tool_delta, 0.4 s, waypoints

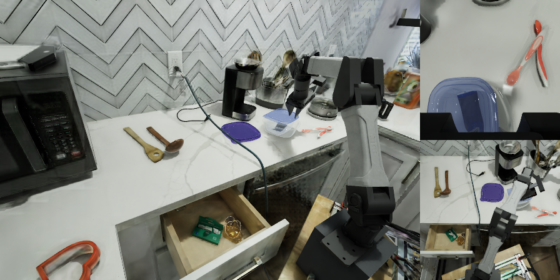R 393 376 836, 33 85 42, 65 12 -75, 26. Camera 474, 3 53 85, 100 -5 0

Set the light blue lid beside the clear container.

R478509532493494496501
